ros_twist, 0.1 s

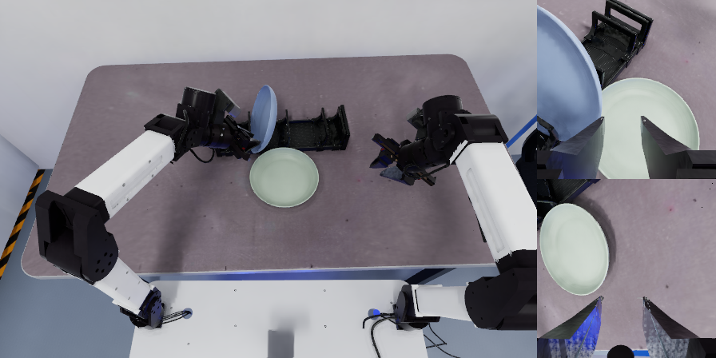R 287 -228 194, 26 42 -87, -35 -80 -49, 30. L 381 61 183, 36 -68 -63, -81 -56 15, 28. Camera -87 6 818, 49 2 -87, 1 -100 -2

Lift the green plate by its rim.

right_twist: {linear: {x: 0.014, y: 0.051, z: -0.056}, angular: {x: -0.03, y: 0.04, z: 0.05}}
right_gripper: {position: 0.031}
left_twist: {linear: {x: -0.087, y: 0.008, z: -0.014}, angular: {x: 0.30, y: -0.41, z: -0.49}}
left_gripper: {position: 0.033}
